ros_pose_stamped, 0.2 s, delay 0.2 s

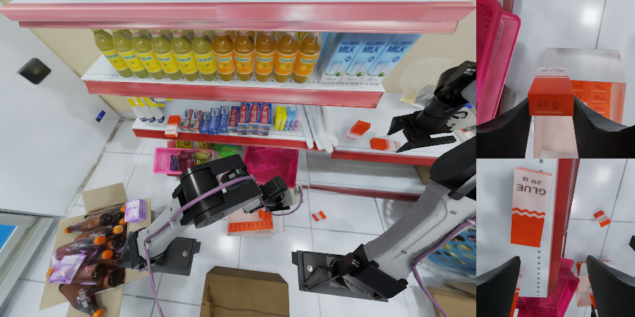R 414 -504 494, 1 -32 -95, -100 -7 1, 71. L 221 -121 263, 17 -64 -75, -98 -17 -8, 41. Camera 58 4 976, 45 8 -89, 10 -99 -4
right_pose: {position: {x: 0.4139, y: -0.5042, z: 0.4935}, orientation: {x: 0.723, y: -0.672, z: 0.117, w: 0.114}}
right_gripper: {position: 0.0707}
left_pose: {position: {x: 0.2207, y: -0.1206, z: 0.2635}, orientation: {x: 0.707, y: -0.614, z: 0.292, w: 0.196}}
left_gripper: {position: 0.0406}

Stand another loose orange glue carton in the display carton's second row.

right_pose: {position: {x: 0.4309, y: -0.5230, z: 0.4836}, orientation: {x: 0.669, y: -0.702, z: 0.153, w: 0.189}}
right_gripper: {position: 0.0717}
left_pose: {position: {x: 0.1985, y: -0.0664, z: 0.2310}, orientation: {x: 0.714, y: -0.636, z: 0.227, w: 0.182}}
left_gripper: {position: 0.0346}
